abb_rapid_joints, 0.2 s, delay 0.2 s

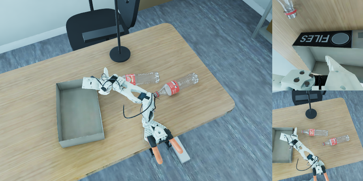R joints -32 4 -9 63 -56, 247 145 120, 47 27 -84, -82 49 -30, 99. Camera -386 282 1008, 51 -25 -82, -45 -89 0
MoveAbsJ [-32.4,3.9,-9.0,62.6,-56.0], vmax, fine, tool0;
g_MoveTo 99.0;

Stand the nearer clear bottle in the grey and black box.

MoveAbsJ [-22.3,5.3,-14.7,76.0,-43.0], vmax, fine, tool0;
g_MoveTo 99.1;
